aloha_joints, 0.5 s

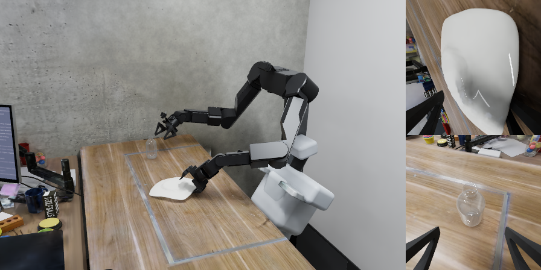R joints -26 25 -3 -67 -25 32 41, 586 -335 123, 79 29 -55, 35 -94 0, 94. L joints 41 -27 -47 64 -60 -33 26, 578 168 43, 52 -52 -68, -51 46 -73, 81. Camera 1015 1635 858, -31 -89 -34, -94 33 0
[0.712, -0.463, -0.820, 1.114, -1.050, -0.580, 0.446, 0.81, -0.461, 0.436, -0.057, -1.175, -0.433, 0.557, 0.714, 0.94]

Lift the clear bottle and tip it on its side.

[0.871, -0.423, -0.971, 1.091, -1.095, -0.923, 0.495, 0.95, -0.461, 0.436, -0.057, -1.175, -0.433, 0.557, 0.714, 0.95]
